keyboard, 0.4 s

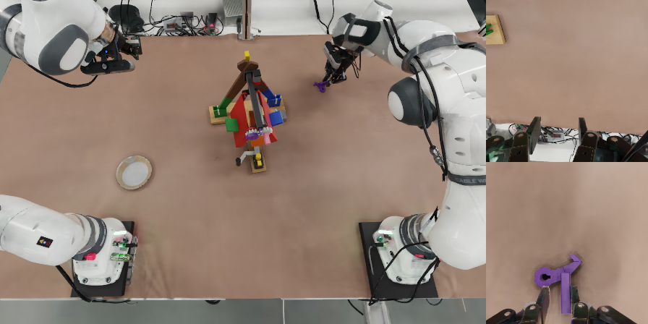R 376 906 734, -25 96 -10, -30 2 95, 25. L -362 574 566, -6 90 43, -99 1 -16, 44. Camera 934, -1 94 35, 100 1 0

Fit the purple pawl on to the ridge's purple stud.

R> a1 f1 L> f1 w1
